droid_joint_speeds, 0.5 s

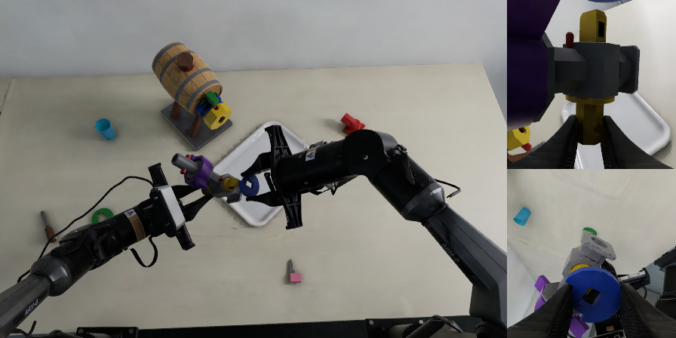R joints 31 87 -73 42 56 87, 255 -9 276, 11 70 -70, -93 -17 -32, 38. L joints -15 79 -24 60 -45 -5, 274 84 209, 54 -79 -31, -79 -34 -51, 20. Camera 2 -4 857, 44 -1 -90, -3 -100 0

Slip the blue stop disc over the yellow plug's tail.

[0.06, 0.05, 0.02, 0.01, -0.09, -0.01, 0.74, 0.00, 0.00, 0.00, 0.00, 0.00, 0.00, 0.92]
